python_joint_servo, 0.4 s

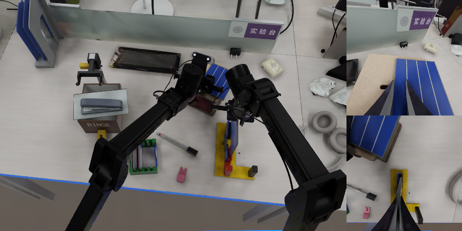R joints 19 106 100 -69 7 24, 393 -195 153, 25 -3 -97, -12 -99 0, 5. L joints -37 146 131 -13 -3 -12, 563 -117 125, 72 -49 -49, -48 -86 16, 23. Camera 1 0 953, 44 0 -90, -1 -100 -1
right.servo_j([0.326, 1.857, 1.746, -1.203, 0.116, 0.424])
right.gripper.move(0.005)
left.servo_j([-0.641, 2.546, 2.285, -0.232, -0.060, -0.215])
left.gripper.move(0.023)

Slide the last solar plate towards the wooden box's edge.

right.gripper.move(0.000)
left.servo_j([-0.657, 2.556, 2.294, -0.258, -0.044, -0.219])
left.gripper.move(0.022)
